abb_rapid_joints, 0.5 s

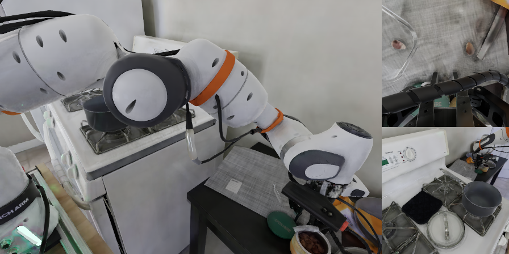R joints -36 71 -11 -57 14 128 -35, 564 -519 -148, -1 0 -100, -23 -97 0, 28. Camera 65 -474 404, 65 55 -52, 66 -75 2
MoveAbsJ [-35.7,71.4,-11.5,-56.9,14.0,127.8,-35.3], vmax, fine, tool0;
g_MoveTo 28.1;

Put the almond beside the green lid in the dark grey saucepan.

MoveAbsJ [-36.1,72.5,-11.1,-55.9,14.3,128.0,-35.7], vmax, fine, tool0;
g_MoveTo 0.1;
